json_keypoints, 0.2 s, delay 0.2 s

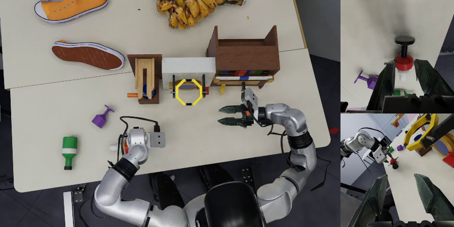R 280 -82 181, 23 93 -27, 72 -35 -60, 46. L 260 209 74, 1 9 -100, -99 15 0, 32. Camera 140 118 1106, 19 -4 -98, -21 -98 0
{"right": {"points": [252.2, -193.9, 214.2, 256.1, -70.1, 201.2, 303.5, -93.5, 161.4]}, "left": {"points": [258.1, 197.8, 193.7, 233.7, 212.6, 74.3, 285.5, 204.9, 74.2]}}

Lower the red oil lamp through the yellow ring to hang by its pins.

{"right": {"points": [252.4, -193.9, 216.3, 255.9, -69.7, 206.6, 303.9, -92.5, 165.3]}, "left": {"points": [257.9, 198.7, 190.9, 232.0, 213.1, 71.6, 284.8, 205.2, 71.1]}}
